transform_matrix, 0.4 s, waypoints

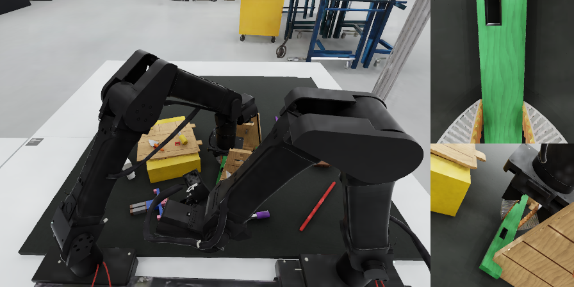R 187 18 91, 96 1 -27, 14 -86 48, 89. L 336 -17 26, 13 -1 -99, -17 -99 -1, 24. Camera -208 -4 563, 76 3 -65, 4 -100 0
right matrix: 0.227 0.139 0.964 0.187 0.503 -0.864 0.006 0.018 0.834 0.484 -0.266 0.091; gripper: 0.089
left matrix: 0.977 -0.167 0.130 0.336 -0.167 -0.986 -0.012 -0.017 0.131 -0.011 -0.991 0.026; gripper: 0.024

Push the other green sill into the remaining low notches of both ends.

right matrix: 0.225 0.139 0.964 0.188 0.498 -0.867 0.009 0.018 0.837 0.478 -0.265 0.091; gripper: 0.090
left matrix: 0.978 -0.166 0.129 0.338 -0.165 -0.986 -0.024 -0.017 0.131 0.002 -0.991 0.026; gripper: 0.000
